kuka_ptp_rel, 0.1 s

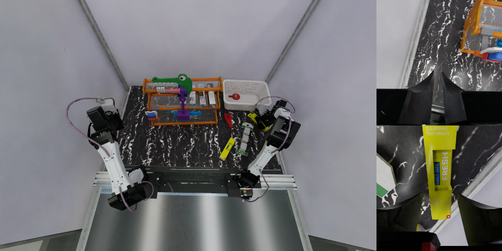R joints -29 122 88 -41 -15 -63, 397 -506 26, 35 10 -93, 57 -81 12, 67. L joints 28 55 70 -51 12 9, 246 402 297, 80 18 -57, 23 -97 0, 14. Camera -152 17 975, 49 2 -87, 3 -100 -1

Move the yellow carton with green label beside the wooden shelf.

R: PTP_REL {A1 0.08, A2 -0.13, A3 -0.28, A4 0.41, A5 0.13, A6 0.20}
R: GRIP(57.6)
L: GRIP(13.9)
